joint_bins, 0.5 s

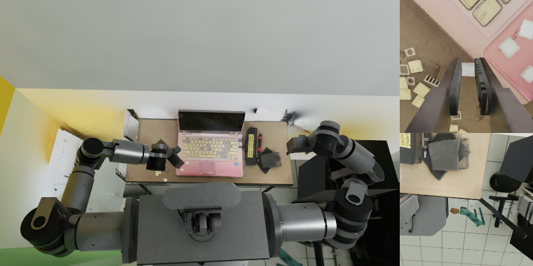R joints 145 -51 41 117 72 -115 -117, 298 -440 248, 1 1 -100, 2 -100 -1, 78. L joints 18 92 31 -79 -66 50 -47, 355 110 48, 13 -15 -98, -76 -65 0, 11. Camera -29 14 1351, 37 -3 -93, -4 -100 1

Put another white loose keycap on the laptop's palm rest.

128 128 128 128 128 128 128 254 132 154 137 127 129 125 153 16
